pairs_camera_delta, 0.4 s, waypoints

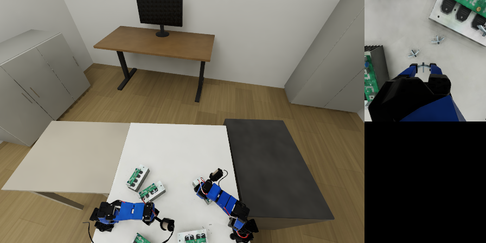R 76 342 723, -11 59 80, 64 66 -40, 24. L -131 439 697, -1 64 77, 51 -66 56, 25. Camera 876, 1 -64 -77

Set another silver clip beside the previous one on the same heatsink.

R: position x=+33 y=-39 z=+16 rotation rx=+3.7 ry=-0.2 rz=+2.8 grip=-13 | L: position x=-27 y=-43 z=+12 rotation rx=-0.2 ry=+7.1 rz=+8.6 grip=-13
